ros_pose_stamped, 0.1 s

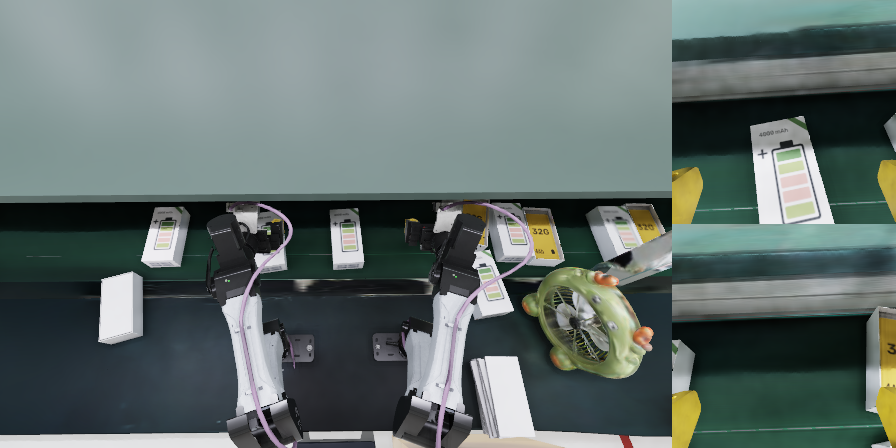R 270 -229 218, 83 -2 -55, -2 -100 1, 94. L 272 220 223, 84 -1 -55, -2 -100 -1, 94. Camera -104 23 944, 46 -1 -89, -1 -100 0
right_pose: {position: {x: 0.2700, y: -0.2292, z: 0.2175}, orientation: {x: 0.881, y: -0.009, z: 0.472, w: 0.008}}
right_gripper: {position: 0.0944}
left_pose: {position: {x: 0.2724, y: 0.2205, z: 0.2232}, orientation: {x: -0.880, y: 0.011, z: -0.474, w: 0.000}}
left_gripper: {position: 0.0944}

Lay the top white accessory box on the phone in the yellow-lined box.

right_pose: {position: {x: 0.2674, y: -0.2404, z: 0.2150}, orientation: {x: 0.885, y: -0.006, z: 0.465, w: 0.006}}
